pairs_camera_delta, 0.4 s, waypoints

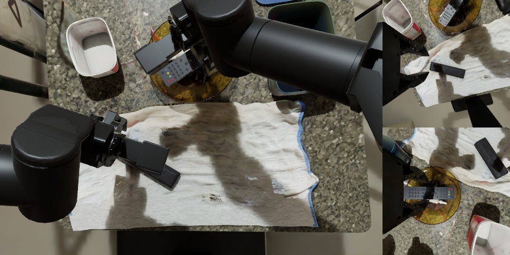R 17 -165 810, 4 10 99, -55 -83 11, 61. L -160 30 762, -1 8 100, -32 95 -8, 54. Camera 857, 0 -4 -100

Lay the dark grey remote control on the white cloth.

R: position x=+0 y=+2 z=+4 rotation rx=-0.3 ry=-0.2 rz=+0.7 grip=-31 | L: position x=-57 y=-74 z=-39 rotation rx=+0.4 ry=-1.2 rz=-17.3 grip=+1
